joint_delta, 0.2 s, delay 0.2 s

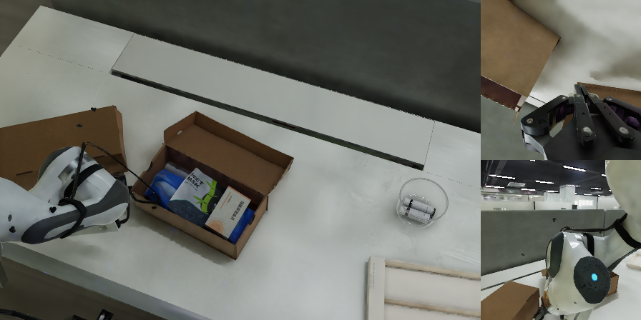R joints 91 59 -55 -115 -91 184 132, 501 353 41, 69 -8 -72, -25 91 -34, 0. Camera -11 -160 1253, 47 17 -86, 34 -94 0

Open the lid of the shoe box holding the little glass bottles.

R491510503526515501475501
